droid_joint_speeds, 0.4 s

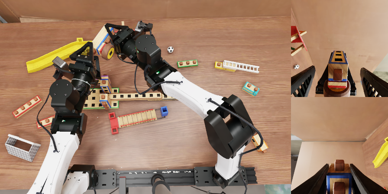R joints 38 114 84 28 -6 91, 469 145 307, 70 71 0, 0 0 -100, 31. L joints -4 63 35 27 11 -90, 384 196 308, 97 -25 -1, 1 1 100, 75. Camera 27 32 872, 34 0 -94, -2 -100 -1

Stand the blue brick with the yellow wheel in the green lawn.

[0.00, 0.00, 0.01, -0.01, -0.01, 0.00, 1.00, -0.01, 0.03, 0.02, 0.01, -0.02, 0.01, 0.16]
